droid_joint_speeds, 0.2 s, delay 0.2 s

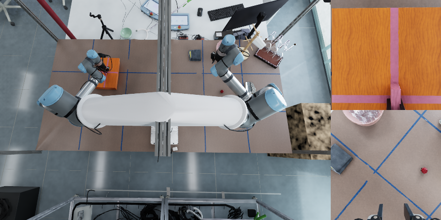R joints 70 -65 120 -125 131 78, 513 -421 342, 0 1 -100, -77 -64 0, 39. L joints -65 -102 -86 -107 -130 -33, 564 590 93, 0 0 -100, -4 -100 0, 15. Camera -175 -30 1576, 23 1 -97, 1 -100 -1

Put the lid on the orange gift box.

[0.00, 0.00, 0.00, 0.00, 0.00, 0.00, 0.55, 0.00, 0.00, 0.00, 0.00, 0.00, 0.00, 1.00]
